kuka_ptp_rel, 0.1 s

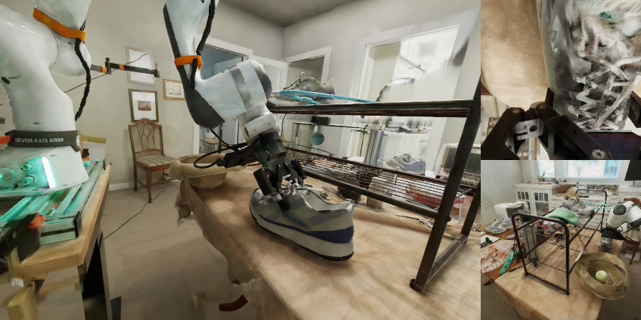R joints -31 31 -4 -120 -95 159 135, 507 -370 92, 19 -58 -80, 97 21 7, 72. Camera 190 -673 275, 47 86 -21, 88 -47 5

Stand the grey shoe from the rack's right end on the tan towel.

PTP_REL {A1 0.08, A2 0.41, A3 -0.02, A4 0.32, A5 -0.14, A6 -0.02, A7 0.25}
GRIP(32.8)
